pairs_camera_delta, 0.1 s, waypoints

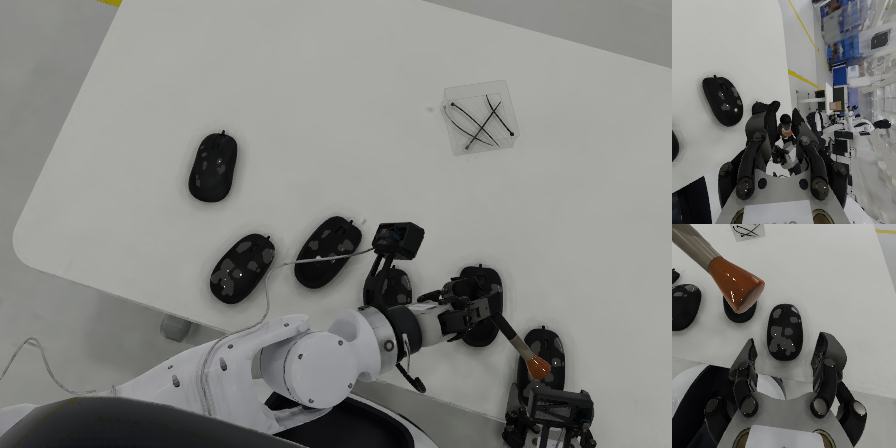R 274 220 1061, 13 -69 71, 99 14 -5, 80. L 179 92 971, 86 -24 45, 46 -4 -89, 14. Camera 1121, 0 -32 -95

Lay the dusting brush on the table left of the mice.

R: position x=+1 y=-4 z=-42 rotation rx=+0.8 ry=+0.2 rz=+0.0 grip=-1 | L: position x=-77 y=-36 z=+11 rotation rx=-13.9 ry=+0.6 rz=-16.4 grip=-14
